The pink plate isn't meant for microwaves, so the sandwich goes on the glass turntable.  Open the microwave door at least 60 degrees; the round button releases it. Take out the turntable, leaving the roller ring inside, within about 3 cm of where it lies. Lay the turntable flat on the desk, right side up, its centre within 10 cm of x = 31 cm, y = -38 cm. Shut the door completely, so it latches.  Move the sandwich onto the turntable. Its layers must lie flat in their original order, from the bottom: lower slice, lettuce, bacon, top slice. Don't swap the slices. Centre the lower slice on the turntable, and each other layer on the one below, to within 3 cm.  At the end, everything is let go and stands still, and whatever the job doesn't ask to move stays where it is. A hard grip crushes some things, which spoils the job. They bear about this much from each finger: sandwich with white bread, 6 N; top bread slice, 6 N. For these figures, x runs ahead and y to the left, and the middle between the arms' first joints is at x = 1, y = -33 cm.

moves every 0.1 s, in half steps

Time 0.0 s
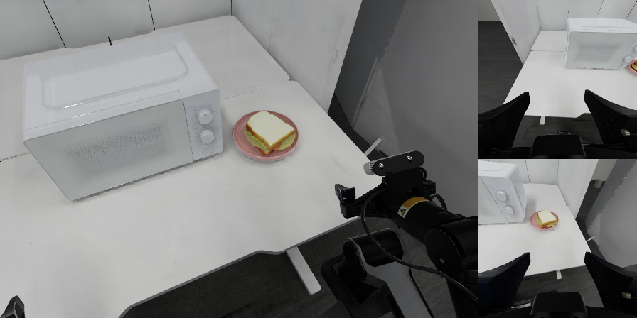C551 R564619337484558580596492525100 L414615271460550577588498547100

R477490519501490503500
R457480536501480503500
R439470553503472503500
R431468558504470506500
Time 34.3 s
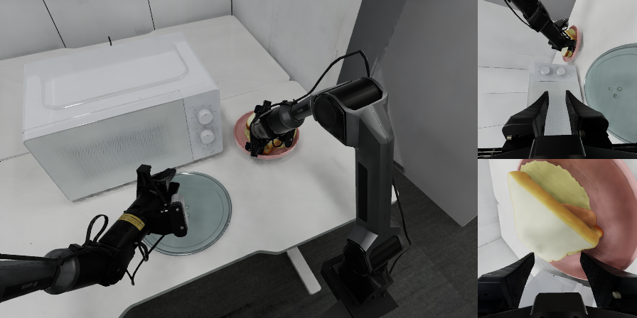C551 R517670416485575565475560424085 L468634345532525592507596472030

R508510501 L518498477510506502500
R506508500 L515498480508506501500
R504506500 L511498485506504500500
R505506498 L508496490
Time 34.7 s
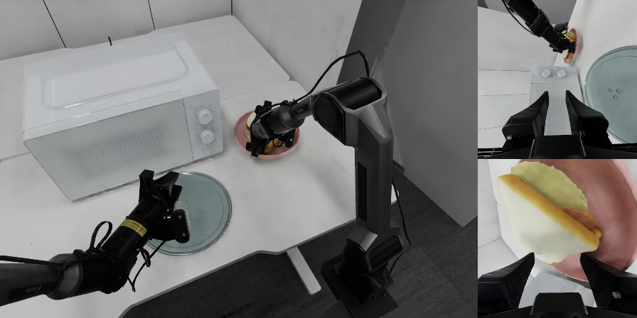C551 R517670416486575564475560424085 L469634343533522592505597475030

R503506497 L507496492
R503506497 L506498492
R503504499 L506498492
R503504499 L505498493
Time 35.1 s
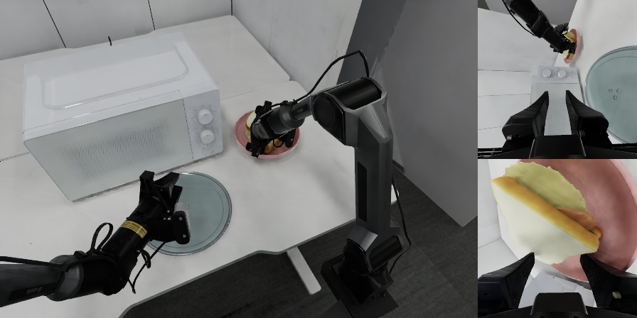C551 R517671416486575564475560424085 L470634343533522592505597475030

L504498495
L503498497
hold
hold
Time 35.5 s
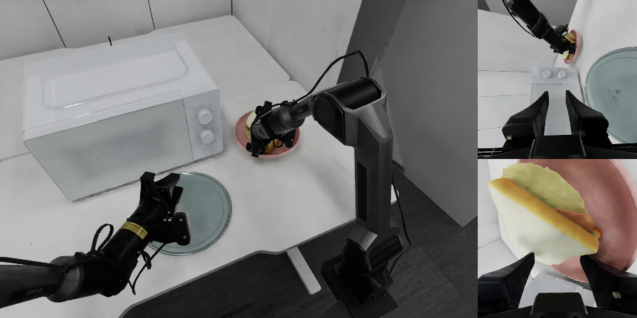C551 R518672416487576564475560424085 L470634342533521592505597476030

hold
R494490500
R490488498
R490490498
R492490499
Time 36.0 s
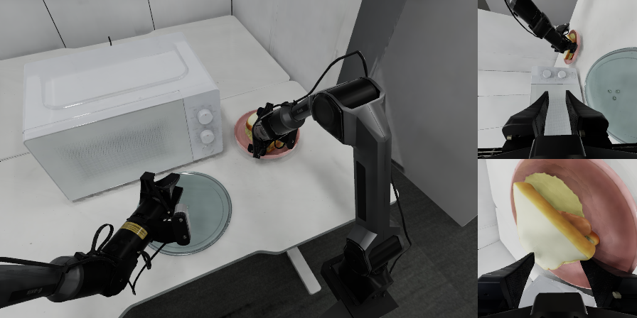C551 R519673416487576563475560424085 L470634342533522592505597475030

R495488502
R496486505
R497488507
R498490510
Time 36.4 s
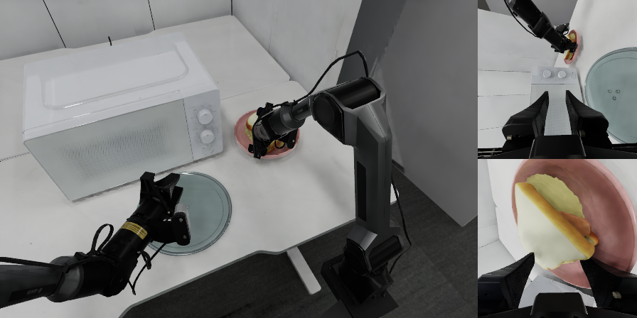C551 R519672416488577563477560423085 L470634342533522592505597475030

R497490512
R496490516
R496492516
R498494516
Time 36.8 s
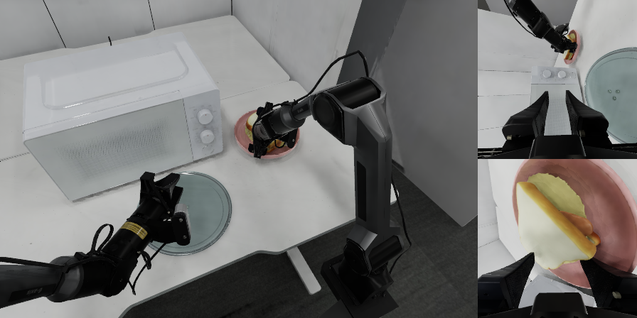C551 R519672416488576563477560423085 L470634342533522592505597475030

R497496514
R497496514
R495494513
R495492513
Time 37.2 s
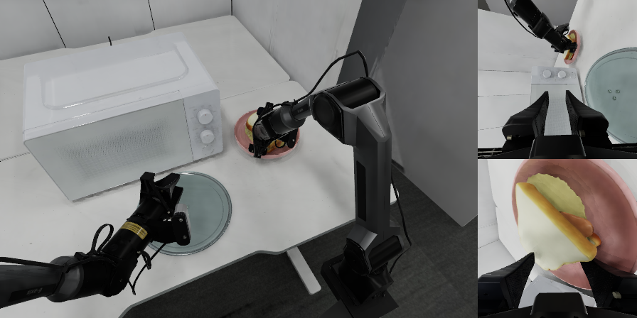C551 R519673416488576563477560423085 L470634342533522592505597475030

R495494511
R495494511
R496494509
R498496506
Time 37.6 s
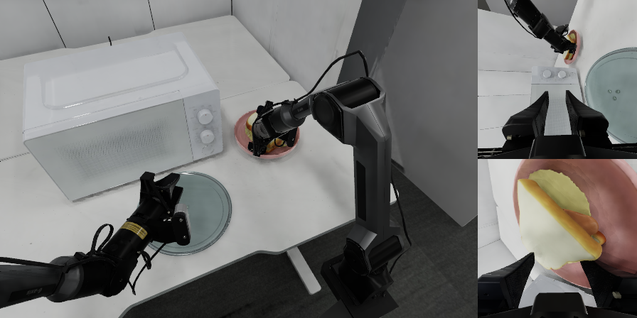C551 R519672417487576564476560424085 L470634342533521592505597476030

hold
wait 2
R503500503
R504500506498502499500
R505498504500502500500
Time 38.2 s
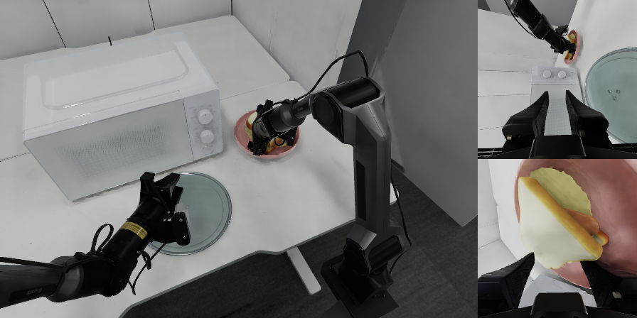C551 R519672418487576564476560424085 L470634342533521592505597476030

R504496502504502500500
R503492499511504500500
R505488498516504498500
R507484492521506496500
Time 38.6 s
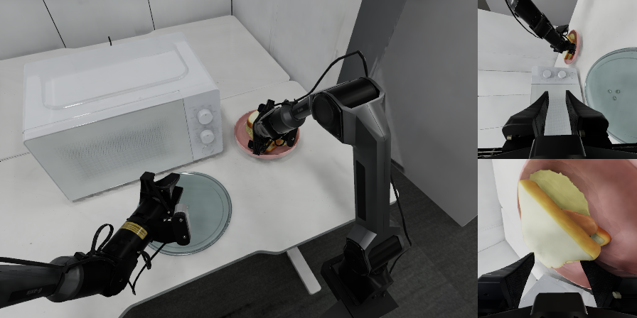C551 R520671419488573568473563427085 L470634342534521592505597476030

R506478492526506495500
R505470493529508497500
R505466493532508496500
R505466493534510497500
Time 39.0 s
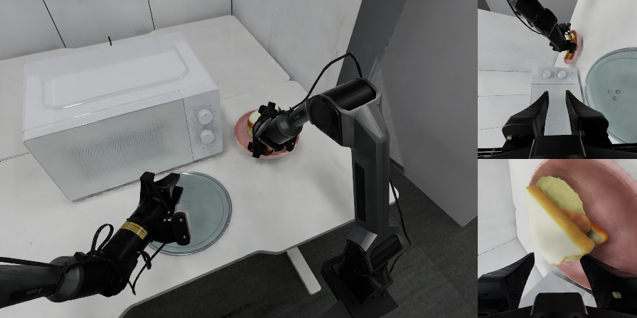C551 R520669418493563577472573438085 L470634342534521592505597476030

R503464493535510495500
R502472494523506496500
R503484497514502497500
R502494494506500496500
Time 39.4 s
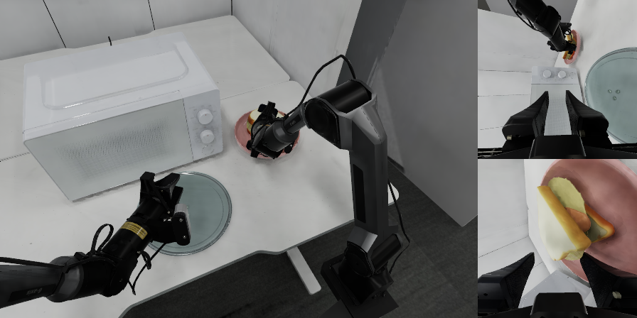C551 R520665418496554584470579447085 L470634342534521592505597476030

R502498494
R504498495
R504500495
R504500495
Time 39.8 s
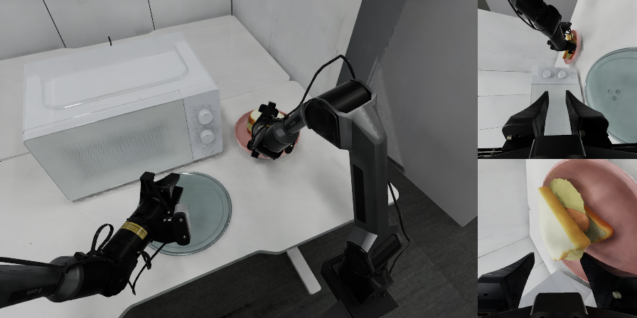C551 R521665418496553585471580448085 L470634342534521592505597476030

hold
hold
hold
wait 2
R499492497507502499500
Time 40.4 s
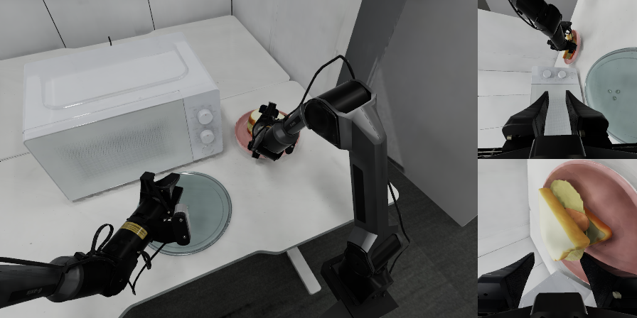C551 R521665417497553585472581449085 L470634342534521592505597476030

R498486495516504498500
R499480493523506496500
R500480494526508495500
R500480494526508495500
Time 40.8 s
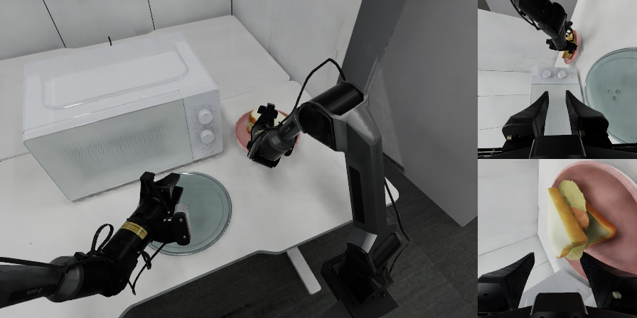C551 R520662416501542591474588460085 L470634342534521592505597476030

R500480494526508495500
R503482493523508496500
R503484493521510496500
R504492495513508499500
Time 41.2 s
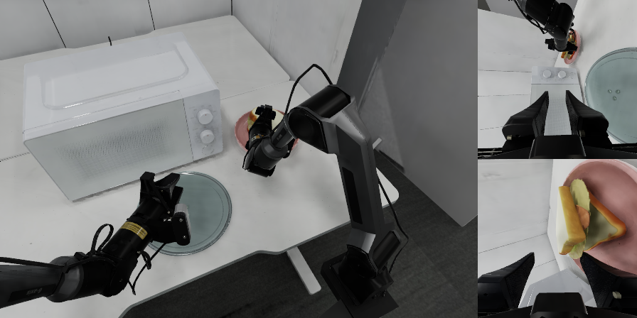C551 R520659415504529596477593472085 L470634342534521592505597476030

R505498498506506500500
R506500500
R506502500
R504502500
R506502500
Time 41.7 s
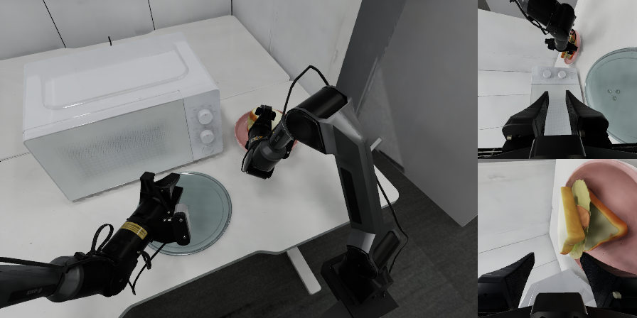C551 R520659415505527596477594474085 L470634342534521592505597476030

R504502500
R503502499
hold
hold
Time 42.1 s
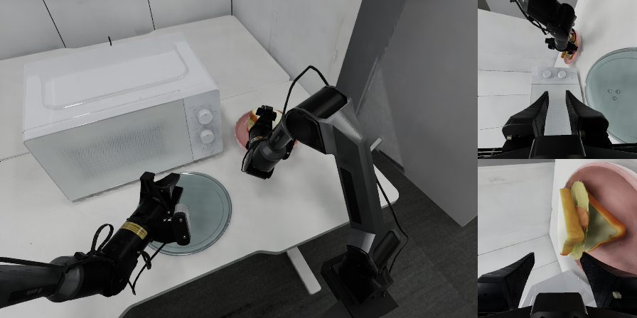C551 R521659415506528596476594475085 L470634342534521592505597476030

hold
hold
R495516496500500500460
R492530493500500500460
R490536492500500500460
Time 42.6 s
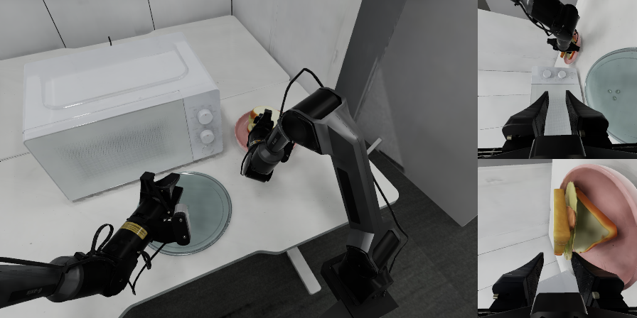C551 R520662414507528596476594474044 L470634342534521592505597476030

R490532494500500500460
R491522496502500501462
R492514499501500503479
R492502503
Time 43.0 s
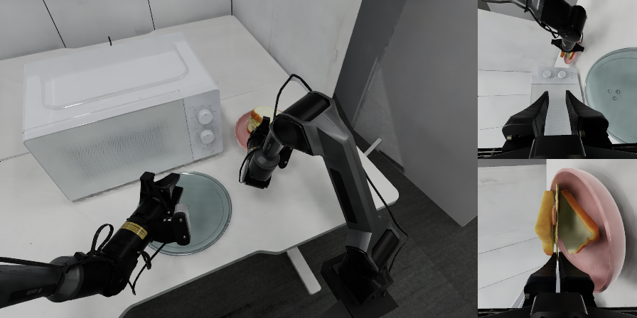C551 R520666413507528596477594474003 L470634342534521592505597476030

R492500503
R492500503
R492500503
R492500503
R492500503
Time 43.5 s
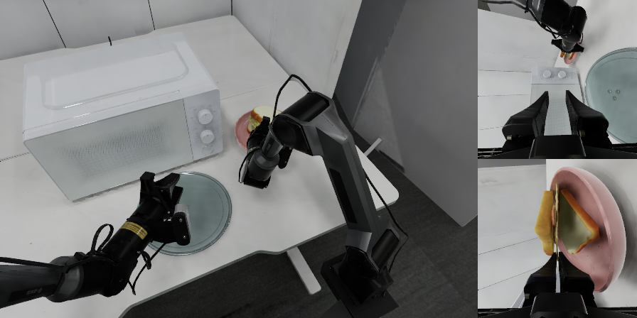C551 R519666413507528596476594475003 L470634342534521592505597476030

R492484499
R492470494500498500498
R490454487504492495498
R492442482507488488498
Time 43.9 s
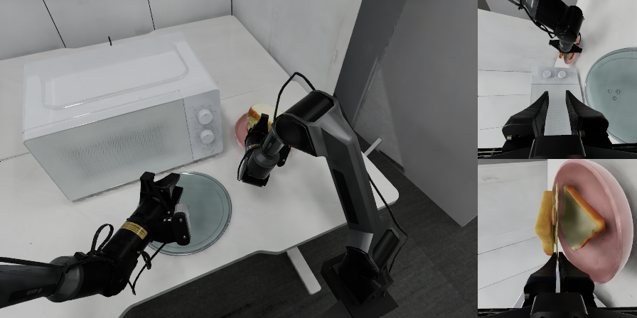C551 R518663412505528596476594475003 L470634342534521592505597476030

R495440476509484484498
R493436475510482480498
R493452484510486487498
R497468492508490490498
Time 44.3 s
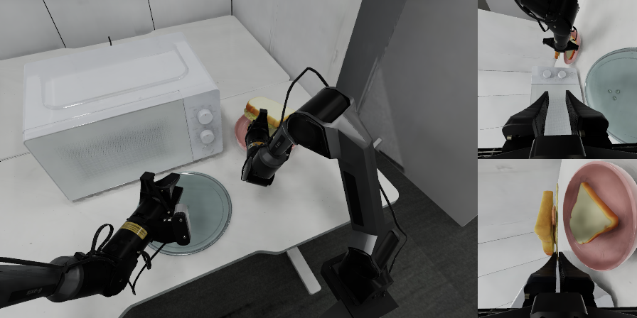C551 R517656409500525597483596476003 L470634342534521592505597476030

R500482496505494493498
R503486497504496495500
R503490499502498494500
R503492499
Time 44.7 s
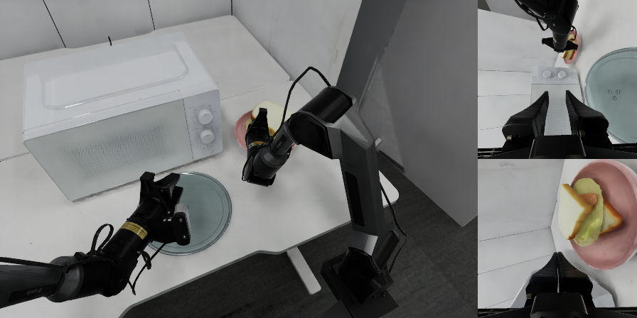C551 R517654409499523597485596477000 L470634342534521592505597476030

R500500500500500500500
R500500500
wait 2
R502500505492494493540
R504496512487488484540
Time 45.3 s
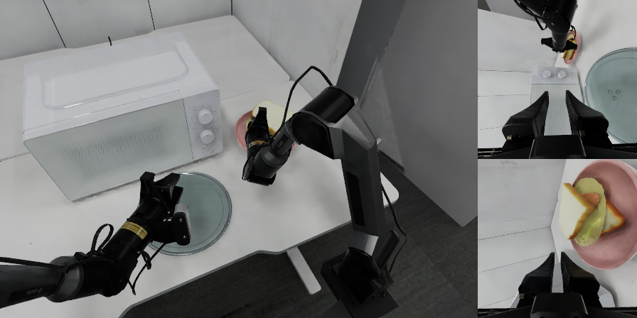C551 R516653410498524597487596476021 L470634342534521592505597476030

R504498517482482475540
R506500518479480472540
R504502517479478472540
R501500518481478473539
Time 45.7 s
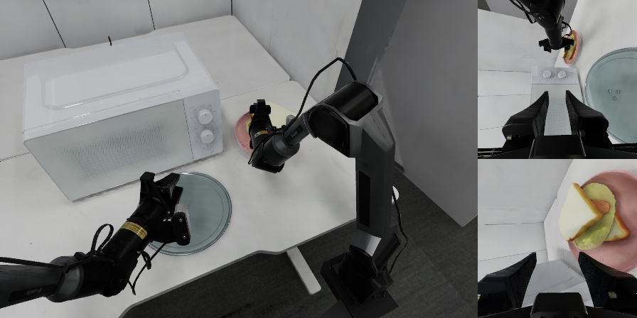C551 R518652412492535593504594465085 L470634342534521592505597476030

R501496520484476472522
R500492522485474472508
R500490522485474472500
R500490522487472473500
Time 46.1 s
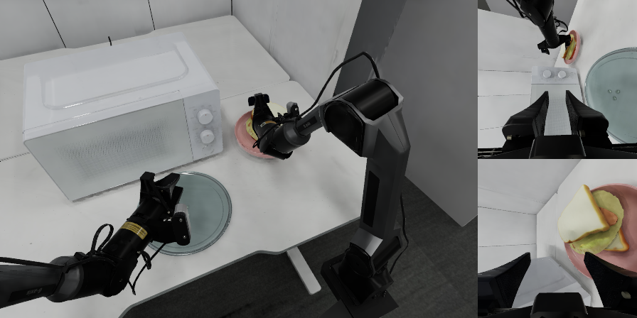C551 R519651415485545588523588459099 L470634342534521592505597476030

R500492522488470471500
R500492522488470471500
R499492523491468470500
R499490523491468470500
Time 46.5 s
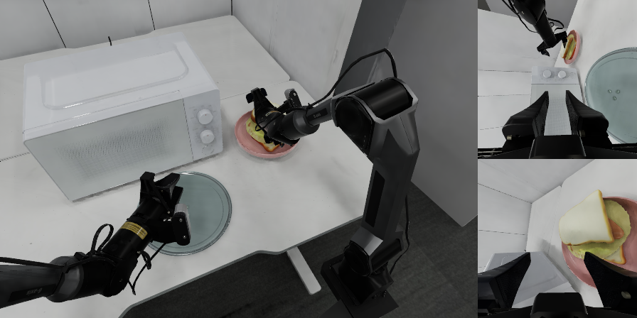C551 R520650418479553582544580459099 L470634342534521592505597476030

R500492522492466471500
R500492522493464469500
R500494522493464469500
R502494522493462469500
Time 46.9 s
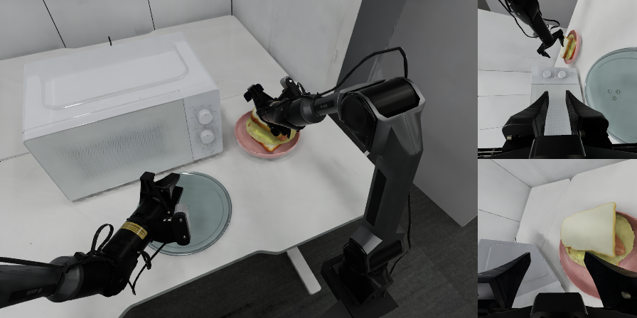C551 R520649421474560576561571465099 L470634342534521592505597476030

R502496520493462469500
R502500520493462469500
R502506520493462469500
R503510519493462469500
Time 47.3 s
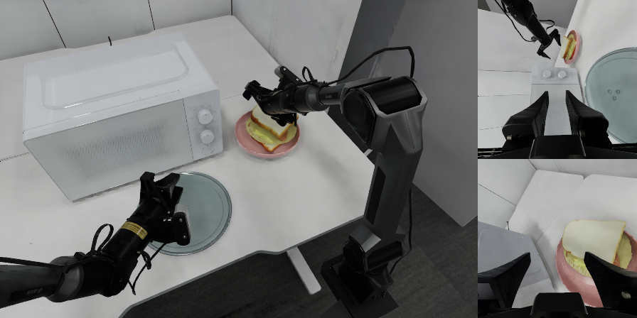C551 R520648426469567567580557481099 L470634342534521592505597476030

R505510519492460471500
R505510519494460474500
R503510519493460475500
R501510518493460475500
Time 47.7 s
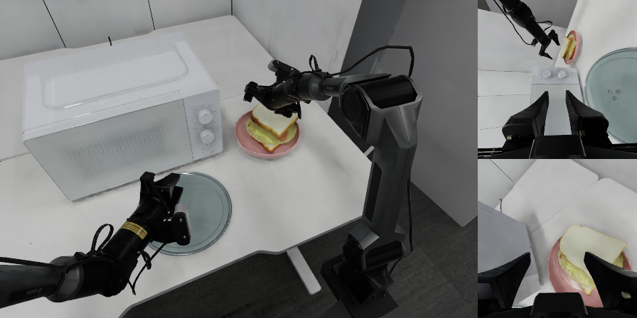C551 R520649429465574558590543499099 L470634342534521592505597476030

R501510518493460475500
R504510517495460474500
R506512518495458474500
R506512518495458474500
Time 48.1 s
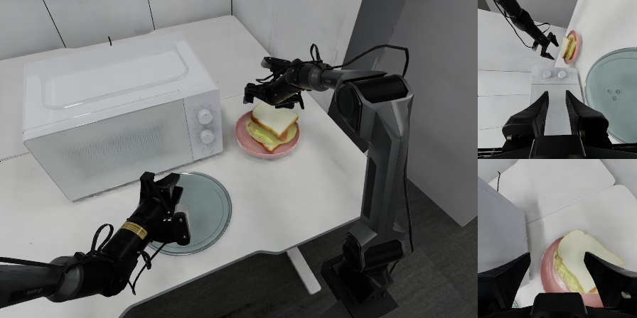C551 R520650433463580548593531519099 L470634342534521592505597476030

R506514518495458476500
R507512516496458477500
R508512516496458477500
R508512516496458477500
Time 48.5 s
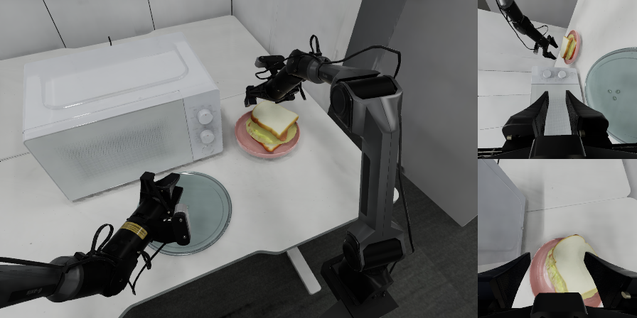C551 R520652435464584540590521538099 L470634342534521592505597476030

R508512516496458477500
R507512514496456477500
R507512514498456478500
R509512515498456480500
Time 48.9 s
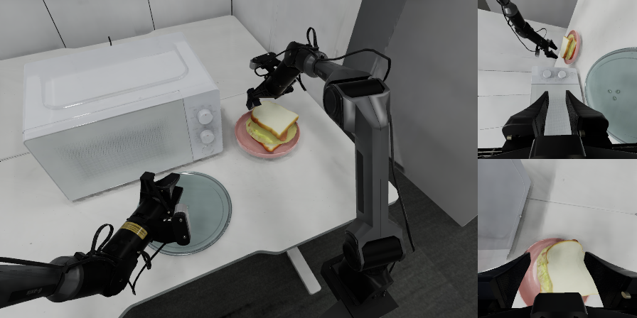C551 R520654439466589530578509562099 L470634342534521592505597476030

R509512515498458480500
R509514515498458480500
R504516510497472486500
R502518505496486494500
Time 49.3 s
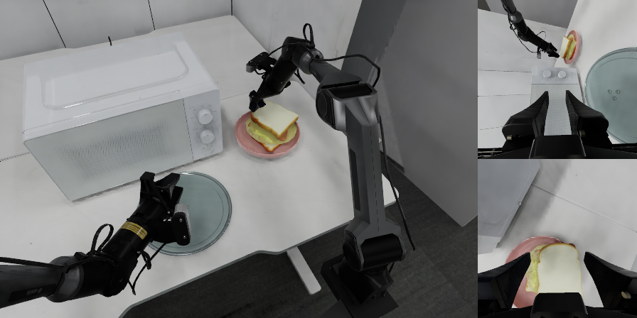C551 R520656442469592523564502576099 L470634342534521592505597476030

R498518504
R497516503
R494514504
R493514506
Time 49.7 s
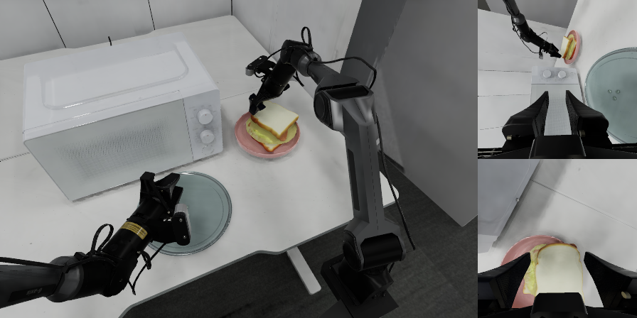C551 R519659442470593522564503577099 L470634342534521592505597476030

R493508506
R496502505
R496498505
R496496505
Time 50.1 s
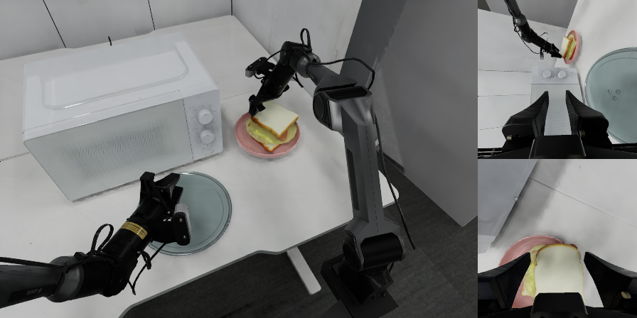C551 R519660442470593521564503577099 L470634342534521592505597476030

R497496503
R497498503
R497498501
hold
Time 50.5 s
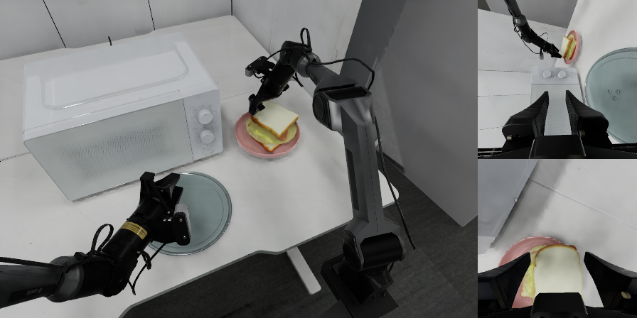C551 R519660443470593522564503577099 L470634342534521592505597476030

hold
hold
hold
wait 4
R500504496506496496500
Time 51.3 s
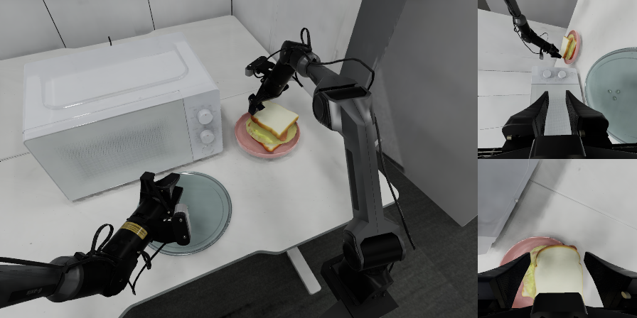C551 R519660443469593522564503577099 L470634342534521592505597476030

R499510491510494491500
R501510492513492490500
R501508498512494492500
R503508503509496495500
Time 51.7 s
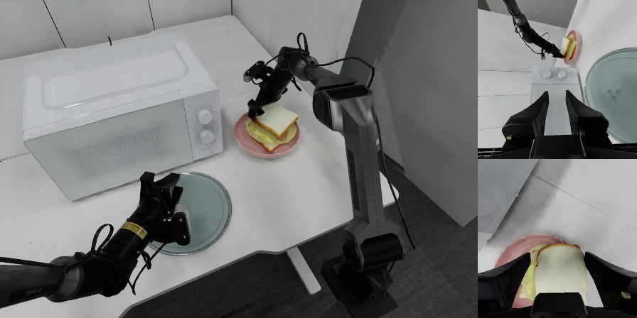C551 R519662441471593524561499579099 L470634342534521592505597476030

R505508504506498496500
R506504502
R504502502
R504502502
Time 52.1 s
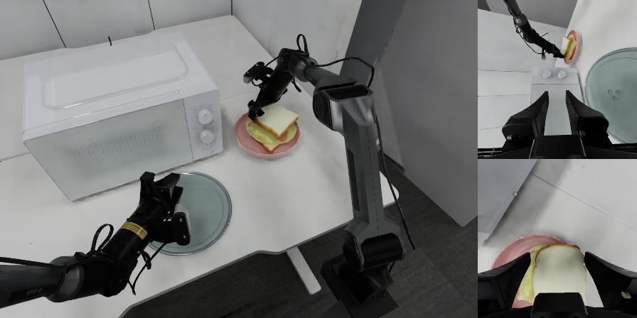C551 R519663441472593525561498579099 L470634342534521592505597476030

hold
R504500502
hold
hold
